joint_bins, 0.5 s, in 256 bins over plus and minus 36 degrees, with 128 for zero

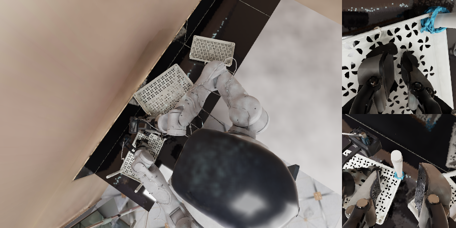R joints -37 -48 25 -133 -55 54 70, 400 -50 279, 70 30 -65, 39 -92 0, 41. L joints 78 -88 -61 -96 68 15 -66, 389 15 56, 35 -37 -86, -23 -92 31, 4. Camera 210 -18 1196, 8 -16 -98, -91 -42 0

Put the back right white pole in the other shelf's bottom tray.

127 126 128 132 128 127 126 56 128 128 128 129 128 127 129 9
